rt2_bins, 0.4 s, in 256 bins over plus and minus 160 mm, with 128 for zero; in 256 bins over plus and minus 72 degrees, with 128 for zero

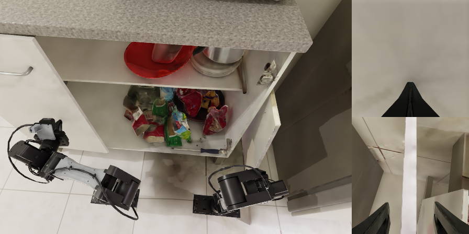R 172 -411 51, 73 -11 -67, -6 97 -23, 49. L 212 442 323, 98 13 -16, 12 -99 -6, 0. Camera -129 -43 1022, 51 3 -86, 9 -100 2

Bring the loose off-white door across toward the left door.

0 133 127 128 128 128 128 151 139 124 129 129 123 126 255
